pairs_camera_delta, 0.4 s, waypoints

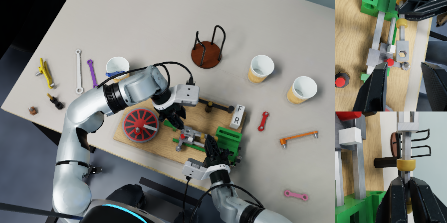R 113 76 858, -17 -81 57, 17 -59 -79, 7. L 39 26 825, 50 60 63, -15 77 -62, 33. Camera 944, 0 -33 -94

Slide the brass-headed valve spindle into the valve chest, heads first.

R: position x=+0 y=+0 z=+0 rotation rx=+0.1 ry=+0.0 rz=+0.0 grip=-7 | L: position x=+17 y=+26 z=+26 rotation rx=-0.1 ry=-0.5 rz=+0.3 grip=-4
